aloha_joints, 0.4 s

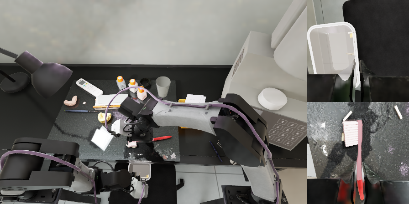R joints 62 126 93 -41 -10 -33, 205 3 19, -2 32 -95, 99 11 2, 9. L joints -83 130 35 46 -6 20, 69 41 -117, 17 -65 -74, -95 9 -30, 6. Camera -51 -62 663, 58 4 -81, 4 -100 -2
[-1.456, 2.268, 0.616, 0.803, -0.098, 0.353, 0.07, 1.077, 2.195, 1.625, -0.715, -0.171, -0.583, 0.11]

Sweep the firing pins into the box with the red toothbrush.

[-1.456, 2.268, 0.616, 0.803, -0.103, 0.350, 0.00, 1.143, 2.120, 1.490, -0.694, -0.211, -0.695, 0.00]
